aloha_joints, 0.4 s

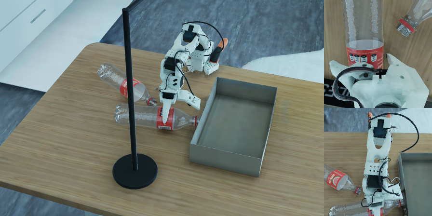R joints 7 38 -31 79 19, 275 -36 37, 7 -4 -100, -99 -16 -7, 84. Camera 1305 264 946, -73 -23 -64, -29 96 -1
[0.124, 0.661, -0.549, 1.379, 0.328, 0.74]

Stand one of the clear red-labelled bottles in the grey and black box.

[0.122, 0.736, -0.591, 1.354, 0.320, 0.51]
